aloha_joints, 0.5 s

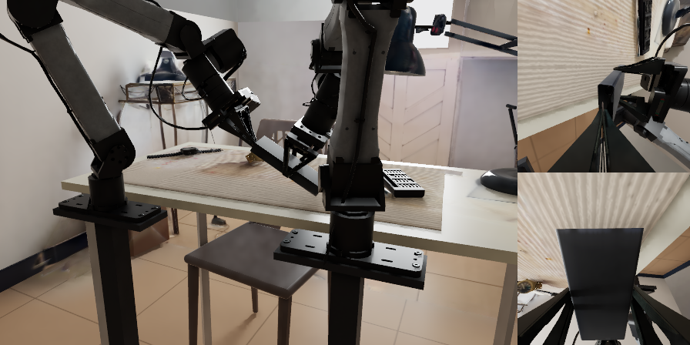R joints 22 77 45 -47 -26 108, 199 -71 72, 0 47 -88, -99 -10 -5, 71. L joints -35 66 44 -39 26 -46, 181 14 121, 10 -60 -79, 5 -79 61, 3. Camera -556 -332 279, 88 39 -27, 41 -91 0
[-0.615, 1.160, 0.771, -0.681, 0.445, -0.809, 0.03, 0.387, 1.347, 0.792, -0.822, -0.448, 1.883, 0.72]

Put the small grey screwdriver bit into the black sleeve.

[-0.648, 1.190, 0.754, -0.625, 0.429, -0.846, 0.00, 0.387, 1.347, 0.792, -0.822, -0.448, 1.883, 0.31]
